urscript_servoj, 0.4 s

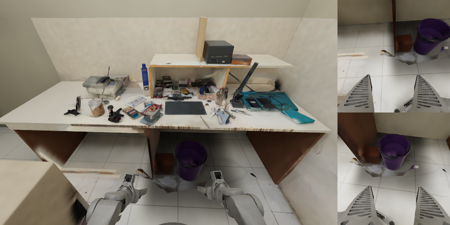R joints -70 -1 -3 -106 -2 -53 -1, 437 -212 -192, 54 0 -84, 6 -100 3, 119. L joints 72 4 4 -106 1 51 -1, 429 218 -197, 54 -2 -84, -9 -100 -4, 117. Base. Camera 52 25 633, 81 0 -59, 0 -100 0
servoj([-1.2229, -0.0151, -0.0607, -1.8449, -0.0314, -0.9261, -0.0123]) # right
rq_move(3) # right
servoj([1.2487, 0.0624, 0.0630, -1.8446, 0.0151, 0.8902, -0.0130]) # left
rq_move(7) # left
set_base([0.000, 0.000, 0.0000])

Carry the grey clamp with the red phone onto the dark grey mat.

servoj([-1.3068, -0.0983, -0.2023, -1.9635, -0.1433, -0.8803, -0.0558]) # right
rq_move(25) # right
servoj([1.3692, 0.1914, 0.1401, -1.9426, 0.0940, 0.7172, -0.0345]) # left
rq_move(26) # left
